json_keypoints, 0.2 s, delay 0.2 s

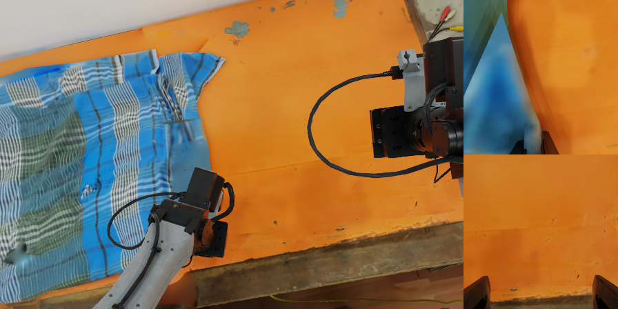R 328 -270 257, 39 -2 -92, -11 -99 -2, 73. L 257 90 16, -1 3 -100, -34 -94 -3, 9. Camera 151 -38 858, 31 4 -95, -21 -97 -11
{"right": {"points": [281.8, -267.1, 367.7, 333.5, -223.5, 258.2, 323.3, -316.0, 256.1]}, "left": {"points": [259.2, 86.3, 135.5, 252.5, 76.7, 15.1, 262.4, 104.0, 15.9]}}

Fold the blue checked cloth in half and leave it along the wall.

{"right": {"points": [360.0, -264.9, 300.4, 402.8, -243.8, 186.2, 378.8, -300.0, 183.2]}, "left": {"points": [235.8, 68.3, 141.9, 230.4, 61.0, 21.9, 239.5, 78.8, 22.0]}}
